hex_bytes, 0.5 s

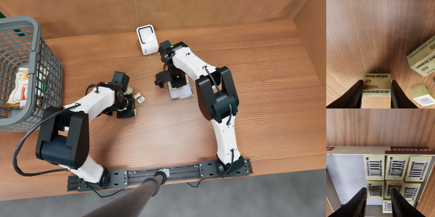R 62 790 390, 12 99 2, -18 0 98, 27. L -150 799 250, 25 97 0, -2 1 100, 31. Camera 824, -1 95 32, 100 1 0

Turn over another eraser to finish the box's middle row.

84C69161964E9096E496F6B17B4634922664926C52
